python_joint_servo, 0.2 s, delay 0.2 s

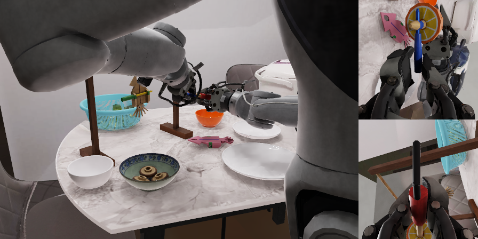R joints -95 -91 75 -97 10 -9 -10, 489 -128 166, 100 5 -1, -2 27 -96, 7. L joints 30 -43 -12 -112 -42 27 -6, 406 -7 203, 39 -72 -57, 2 -61 79, 10. Camera -193 560 407, 71 -63 -32, -66 -75 0
right.servo_j([-1.650, -1.593, 1.316, -1.689, 0.183, -0.163, -0.168])
right.gripper.move(0.007)
left.servo_j([0.529, -0.754, -0.214, -1.963, -0.739, 0.464, -0.099])
left.gripper.move(0.010)

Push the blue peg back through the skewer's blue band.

right.gripper.move(0.000)
left.servo_j([0.523, -0.764, -0.215, -1.945, -0.739, 0.462, -0.105])
left.gripper.move(0.000)
